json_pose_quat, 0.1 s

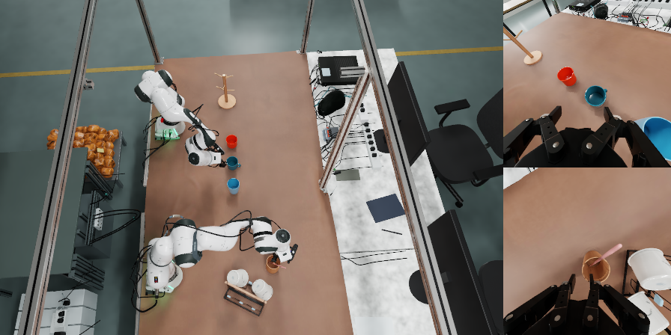R 621 -479 178, -2 1 -100, -45 -89 0, 34. L 329 171 162, 40 44 -80, 60 -79 -13, 89. Camera 449 -1000 2271, 3 46 -89, 100 -6 0
{"right": {"position": [0.621, -0.479, 0.178], "rotation": [0.002, -0.972, 0.234, 0.009], "gripper": 0.034}, "left": {"position": [0.329, 0.171, 0.162], "rotation": [0.157, -0.905, -0.287, -0.272], "gripper": 0.089}}

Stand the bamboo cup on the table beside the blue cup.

{"right": {"position": [0.621, -0.475, 0.174], "rotation": [0.004, -0.970, 0.241, 0.003]}, "left": {"position": [0.342, 0.200, 0.194], "rotation": [0.133, -0.927, -0.293, -0.191]}}
